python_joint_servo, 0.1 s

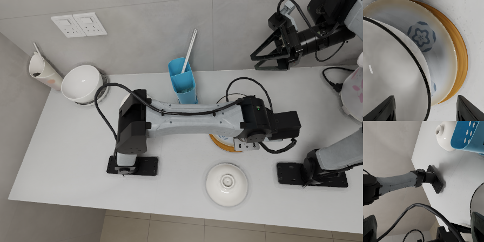R joints 8 90 87 -89 -70 -20, 237 -114 304, -15 93 -35, 35 -27 -89, 88. L joints -82 117 101 -69 -18 4, 107 -91 114, 31 -3 -95, -95 -8 -31, 55. Camera -114 -9 727, 39 18 -90, 8 -98 -16
right.servo_j([0.147, 1.575, 1.511, -1.550, -1.222, -0.353])
right.gripper.move(0.088)
left.servo_j([-1.436, 2.049, 1.755, -1.200, -0.309, 0.069])
left.gripper.move(0.055)

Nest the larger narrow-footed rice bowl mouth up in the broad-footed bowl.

left.servo_j([-1.345, 1.917, 1.708, -1.358, -0.222, 0.044])
left.gripper.move(0.056)
